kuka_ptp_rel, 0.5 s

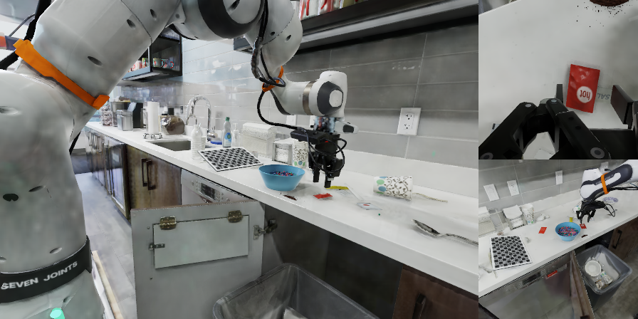R joints -15 39 16 -84 -11 123 21, 717 -34 57, 0 1 -100, 33 94 1, 54. Camera 14 -430 290, 63 74 -21, 77 -64 3

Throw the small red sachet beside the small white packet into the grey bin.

PTP_REL {A1 0.99, A2 -0.10, A3 -1.17, A4 -0.12, A5 0.48, A6 0.33, A7 -0.06}
GRIP(53.7)
